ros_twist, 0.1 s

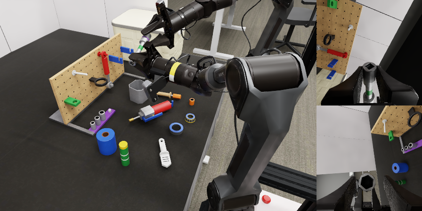R 349 -31 324, 60 73 -33, -12 -33 -94, 49. L 347 68 296, 98 -20 -3, 10 33 94, 22. Camera 50 620 639, 29 -71 -64, -93 -38 1

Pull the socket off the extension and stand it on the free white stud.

right_twist: {linear: {x: -0.004, y: -0.012, z: 0.006}, angular: {x: 0.05, y: 0.06, z: -0.02}}
right_gripper: {position: 0.027}
left_twist: {linear: {x: 0.000, y: 0.000, z: 0.000}, angular: {x: 0.00, y: 0.00, z: 0.00}}
left_gripper: {position: 0.000}
